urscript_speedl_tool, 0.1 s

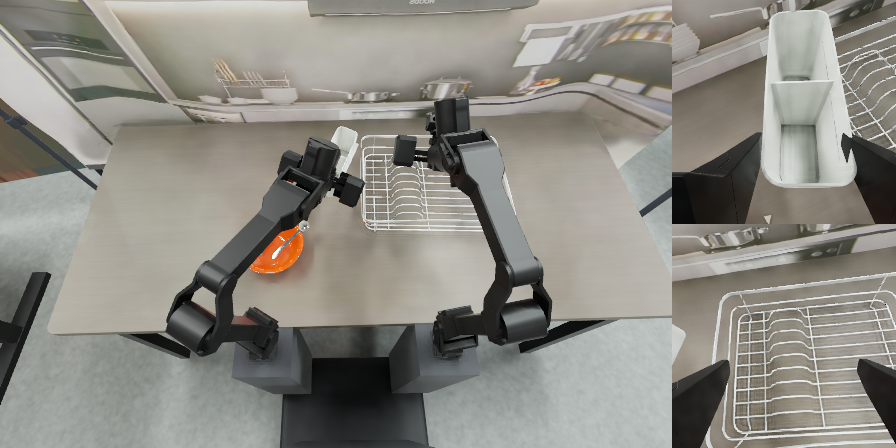R 198 634 527, -1 73 68, 99 10 -9, 86. L -35 681 517, 18 62 77, 92 17 -35, 49. Camera 909, -2 88 48, 100 2 0

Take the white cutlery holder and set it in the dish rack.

speedl(in_tool([-0.018, -0.215, 0.024, -0.15, -0.56, 0.81]), a=5) # right
rq_move(0) # right
speedl(in_tool([0.031, 0.170, -0.031, -0.18, 0.16, 0.48]), a=5) # left
rq_move(126) # left
